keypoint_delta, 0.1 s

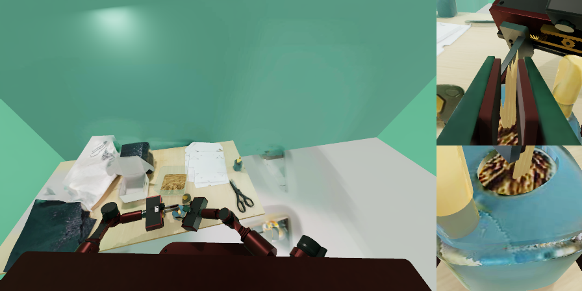R -194 837 349, -82 52 25, 29 0 96, 58. L -216 794 358, 94 17 31, 31 0 -95, 8. Base. Camera 875, 1 68 73, 100 -1 0

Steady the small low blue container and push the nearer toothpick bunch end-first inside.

R500500500512500539489500461 L500503500497499507502499493 B500500500
